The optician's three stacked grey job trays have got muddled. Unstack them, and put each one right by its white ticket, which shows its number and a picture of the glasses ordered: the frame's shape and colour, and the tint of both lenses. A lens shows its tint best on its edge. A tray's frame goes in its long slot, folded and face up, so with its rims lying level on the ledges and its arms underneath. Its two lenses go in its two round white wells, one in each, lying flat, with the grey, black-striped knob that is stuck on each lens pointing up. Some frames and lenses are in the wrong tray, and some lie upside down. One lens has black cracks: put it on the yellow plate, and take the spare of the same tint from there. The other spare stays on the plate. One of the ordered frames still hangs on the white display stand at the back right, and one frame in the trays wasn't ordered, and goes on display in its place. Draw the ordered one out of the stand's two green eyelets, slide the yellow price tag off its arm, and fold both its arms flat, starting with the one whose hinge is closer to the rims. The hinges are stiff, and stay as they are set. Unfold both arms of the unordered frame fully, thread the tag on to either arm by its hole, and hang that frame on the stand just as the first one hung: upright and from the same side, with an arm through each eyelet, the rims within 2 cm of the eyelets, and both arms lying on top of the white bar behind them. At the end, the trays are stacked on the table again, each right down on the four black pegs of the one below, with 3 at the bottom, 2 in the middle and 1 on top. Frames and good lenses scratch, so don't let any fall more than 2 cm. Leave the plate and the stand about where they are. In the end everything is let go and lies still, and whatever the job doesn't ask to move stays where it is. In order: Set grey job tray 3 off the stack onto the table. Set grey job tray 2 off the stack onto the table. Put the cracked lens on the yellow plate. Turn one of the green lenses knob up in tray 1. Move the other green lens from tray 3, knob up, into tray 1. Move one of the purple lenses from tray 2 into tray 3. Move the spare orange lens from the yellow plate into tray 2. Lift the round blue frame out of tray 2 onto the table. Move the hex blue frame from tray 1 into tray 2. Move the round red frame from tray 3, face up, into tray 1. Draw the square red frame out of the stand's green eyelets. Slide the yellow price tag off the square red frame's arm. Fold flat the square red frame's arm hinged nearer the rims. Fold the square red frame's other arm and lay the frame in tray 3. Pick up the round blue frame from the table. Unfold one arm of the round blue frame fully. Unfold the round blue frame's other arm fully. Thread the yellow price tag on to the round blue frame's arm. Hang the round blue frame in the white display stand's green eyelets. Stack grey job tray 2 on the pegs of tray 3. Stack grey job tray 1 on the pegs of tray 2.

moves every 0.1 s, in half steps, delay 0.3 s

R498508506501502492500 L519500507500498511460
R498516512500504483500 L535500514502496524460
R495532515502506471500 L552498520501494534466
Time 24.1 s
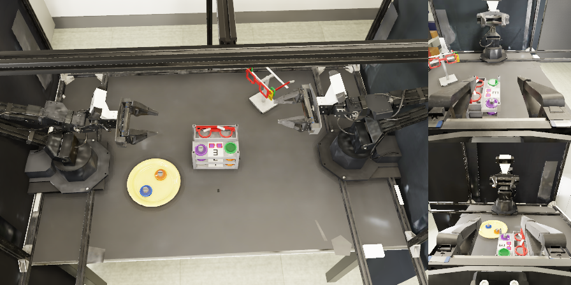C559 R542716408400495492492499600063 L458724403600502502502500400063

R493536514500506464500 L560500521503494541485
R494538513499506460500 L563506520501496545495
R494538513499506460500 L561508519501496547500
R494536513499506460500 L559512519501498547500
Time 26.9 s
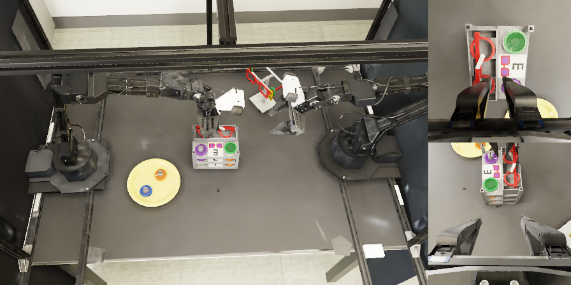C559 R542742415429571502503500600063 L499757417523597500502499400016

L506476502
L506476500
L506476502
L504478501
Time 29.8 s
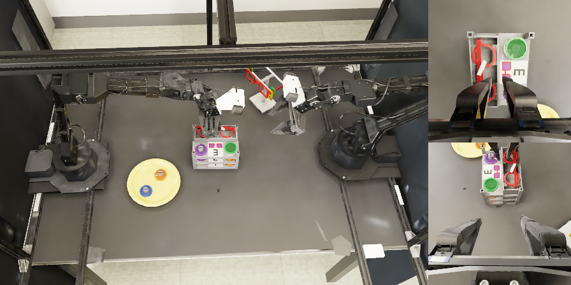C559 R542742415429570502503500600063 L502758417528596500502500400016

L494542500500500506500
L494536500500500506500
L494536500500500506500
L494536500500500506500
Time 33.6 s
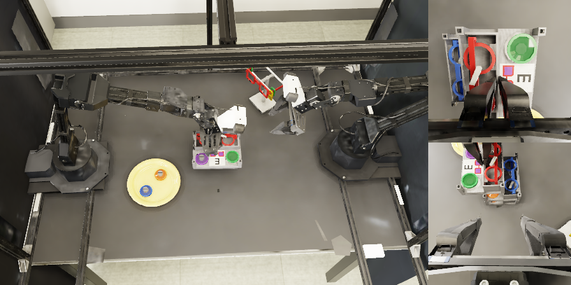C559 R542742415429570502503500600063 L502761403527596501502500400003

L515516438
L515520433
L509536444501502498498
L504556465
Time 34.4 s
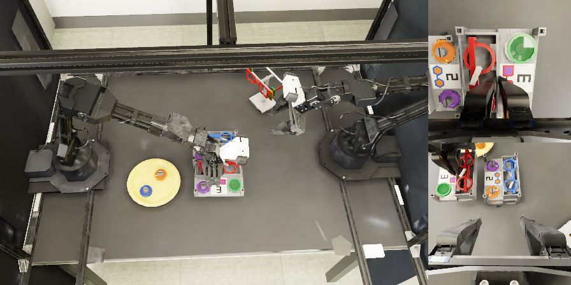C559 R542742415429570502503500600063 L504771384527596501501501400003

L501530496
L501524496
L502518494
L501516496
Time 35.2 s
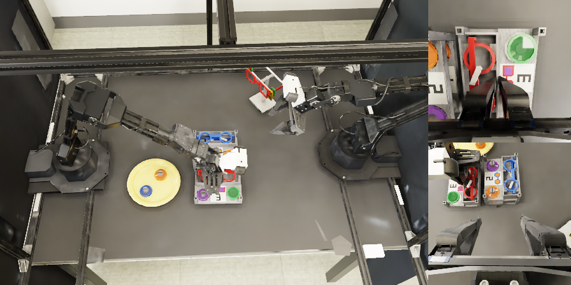C559 R542742415429570502503500600063 L503785384526597501502501400003

L501506496
L501500496
L501500496
hold
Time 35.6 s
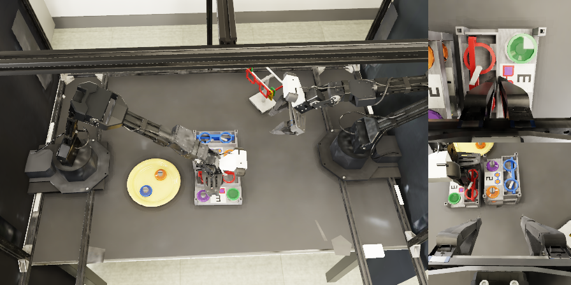C559 R542742415429570502503500600063 L504787384526596501502501400003

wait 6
L499502497
L499502497
L499502497499500502514
L499498496500500500512
L498500499500500500508
hold
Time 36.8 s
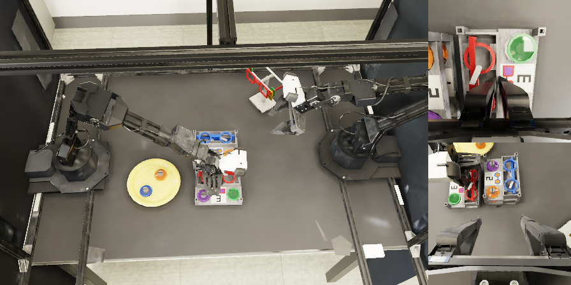C559 R542742415429570502503500600063 L504787384527596501502501400004

hold
L501498504
L508468501499500497500
L515442499498500493500
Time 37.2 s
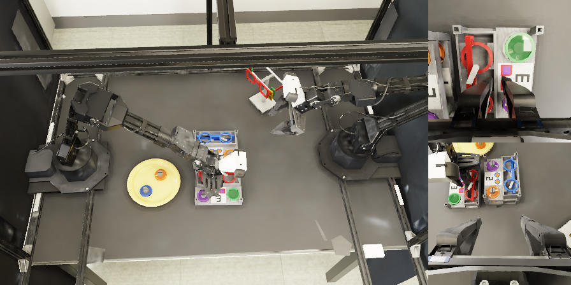C559 R542742415429570502503500600063 L504788383527596501502501400013

L516406514499498491500
L515382529499496491500
L506388555498498493500
L498400580498498493500
L496426592499498496500
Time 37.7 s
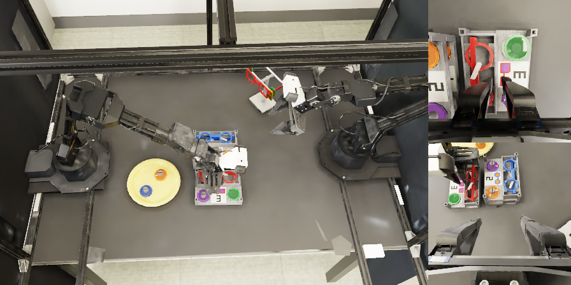C559 R542742415429570502503500600063 L504780383527596501502500400013

L496448590
L495460581501500498500
L500470578499500497500
L502476573498500499500
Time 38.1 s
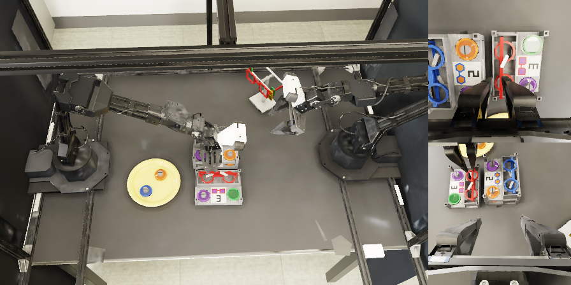C559 R542742415429570502503500600063 L502767396528596501501501400013

L505482565
L506484555
L507488534
L505498523498500499500
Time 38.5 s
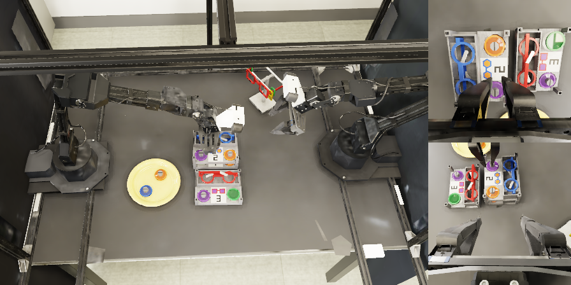C559 R542742415429570502503500600063 L501764409526596501501500400013

L506508513
L504514514
L504516514500498500500
L499516515
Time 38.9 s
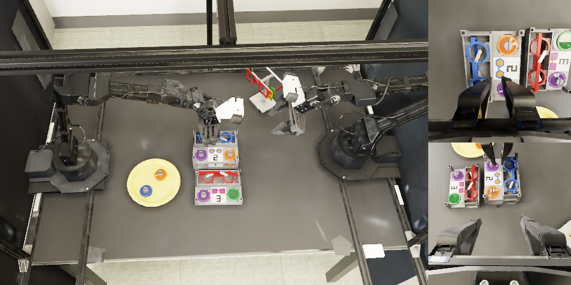C559 R542742415429570502503500600063 L501764414526596500501500400013

L498518512499500504500
L499518515
L499516515
L500510511
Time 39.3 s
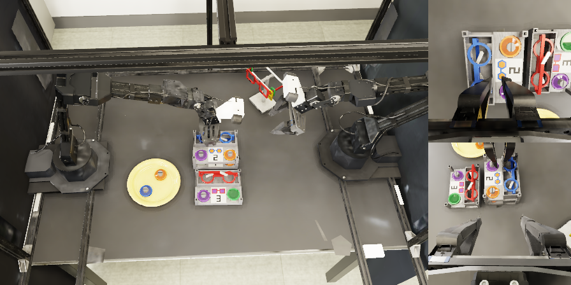C559 R542742415429570502503500600063 L501766415526596500501500400013

L500506506
L500504506
L501506504
L499504504
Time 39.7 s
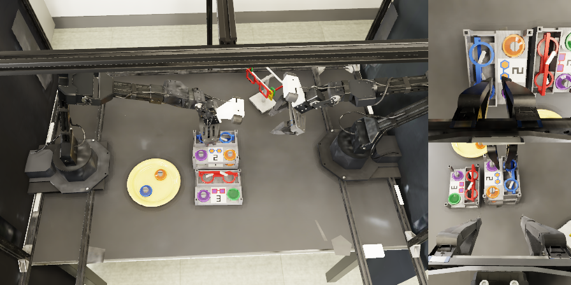C559 R542742415429570502503500600063 L501768417525597500501500400013

hold
hold
hold
hold
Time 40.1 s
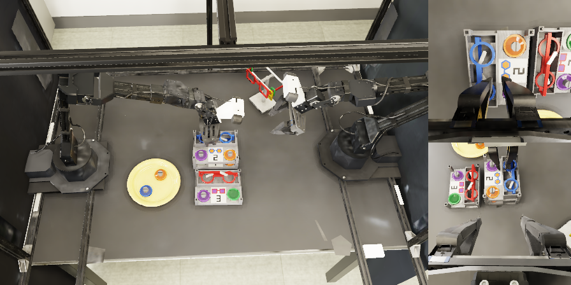C559 R542742415429570502503500600063 L501768417525597500501499400013

L500512500
L500524500
L501530503
L501528503
L500524500
L500518500
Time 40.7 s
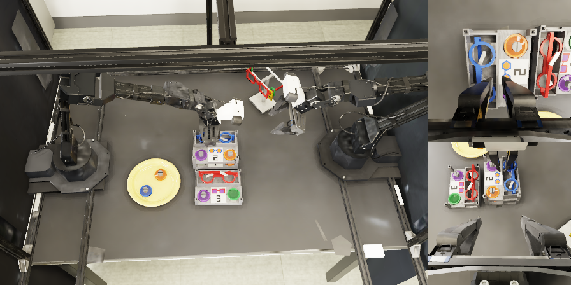C559 R542742415429570502503500600063 L501771417525597500501499400013

L500512500
L500512500
L500514500
L502514501
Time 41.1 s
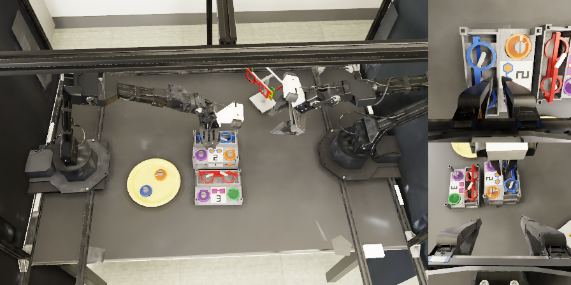C559 R542742415429570502503500600063 L501775417525597500501499400013

L502514501
L501510498
hold
hold
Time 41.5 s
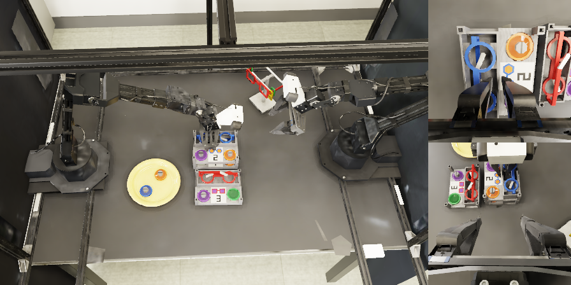C559 R542742415429570502503500600063 L501778417525597500501499400013

hold
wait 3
L500498500502500501487
L500500500502500501487
hold
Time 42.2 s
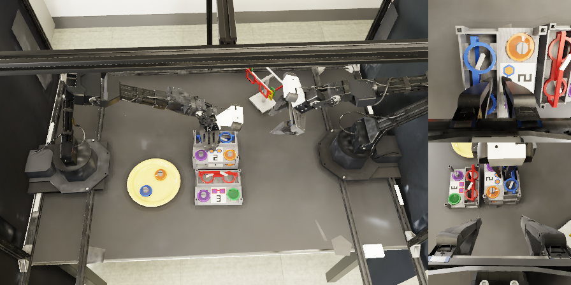C559 R542742415429570502503500600063 L501779417525597500501499400013

hold
hold
hold
L506480500501500496498
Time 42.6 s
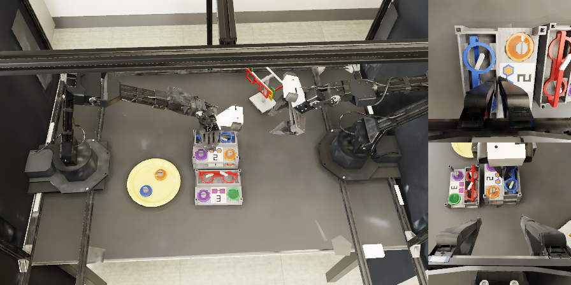C559 R542742415429570502503500600063 L501779417525597500501500400003

L513462500503500492498
L509444510501500492498
L508428520501500492498
L494434540501500492498
L481446566501500490498
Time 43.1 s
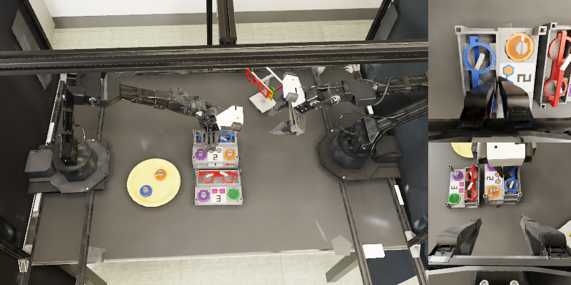C559 R542742415429570502503500600063 L501778418525597500501500400003

L474456576501498492498
L470470579499496496498
L471480577
L473484577
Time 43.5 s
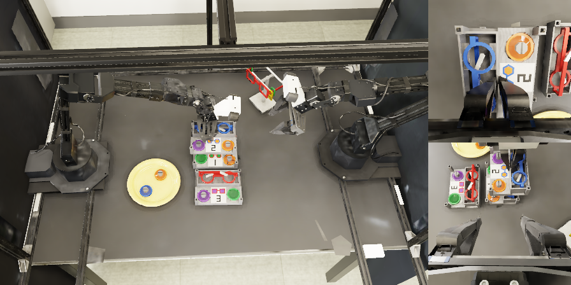C559 R542742415429570502503500600063 L499771425526597501500501400003

L481486555
L482500551499500497498
L481518548498502499498
L479530554497500501498
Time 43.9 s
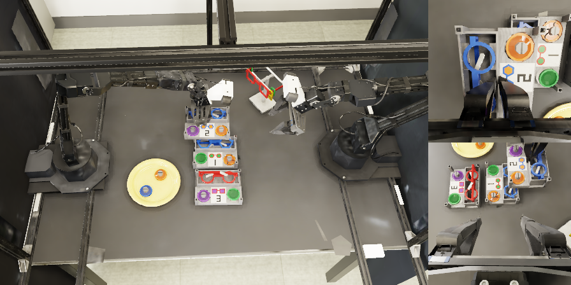C559 R542742415429570502503500600063 L493771438526597501501501400003

L484528545
L491532526
L498536512
L500538506
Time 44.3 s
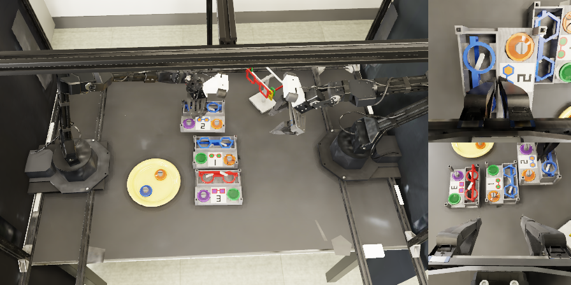C559 R542742415429570502503500600063 L489774447525597501500501400003

L500532506
L499524508
L498518506
L499516502
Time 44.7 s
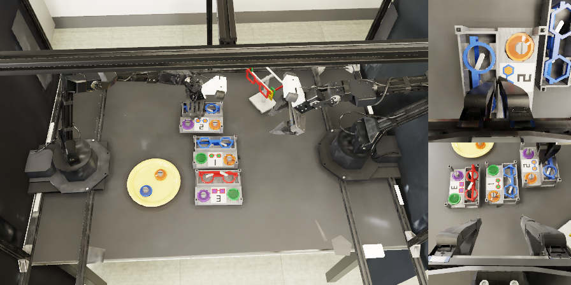C559 R542742415429570502503500600063 L488781450524597500500500400003

L502514501
L502514501
L502508501
L501508503
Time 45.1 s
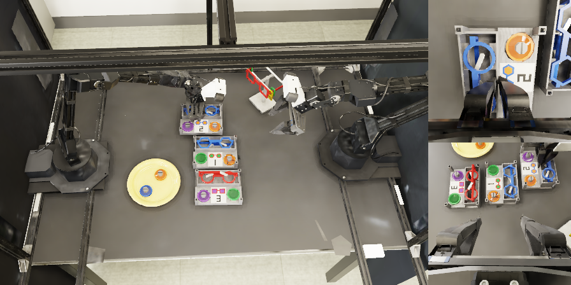C559 R542742415429570502503500600063 L488785450524597500500500400003

L501508503
L499506502
hold
hold
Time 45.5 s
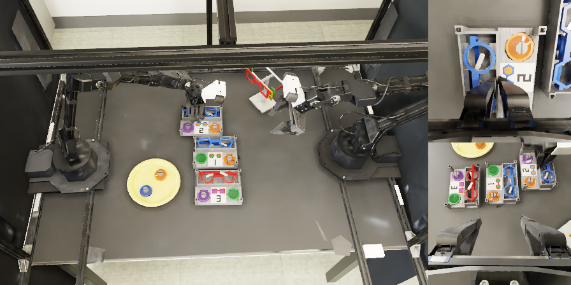C559 R542742415429570502503500600063 L488787450524597500500500400003

hold
L499498502498498499514
L499500502498500499512
L500500500498500499508
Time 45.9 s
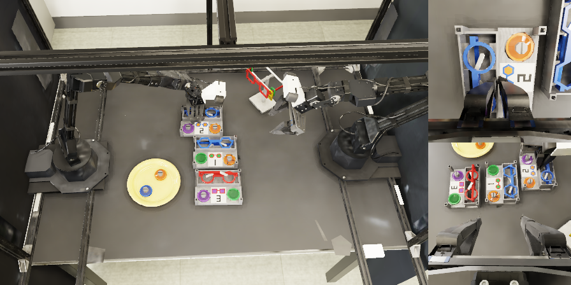C559 R542742415429570502503500600063 L488787450525597500500500400003

L500500500
hold
hold
L510472497503502499500
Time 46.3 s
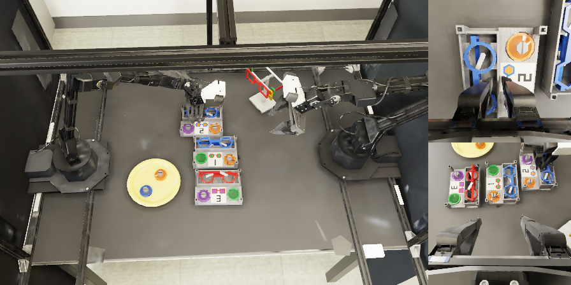C559 R542742415429570502503500600063 L488787450525597500501500400013

L520446496504502495500
L527420484505502491500
L531402473506504489500
L541414451504506489500
L545434437504506489500
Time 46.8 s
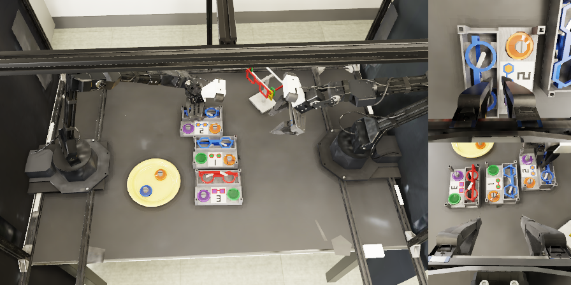C559 R542742415429570502503500600063 L488784450525597500501499400013

L548448430504506489500
L549464426503504491500
L547478425501504492500
L545486427500504494500
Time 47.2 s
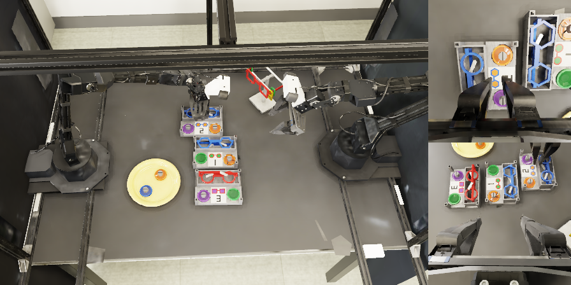C559 R542742415429570502503500600063 L494773443529596500499501400013

L545496427
L547506425
L547508425499502496500
L541518430
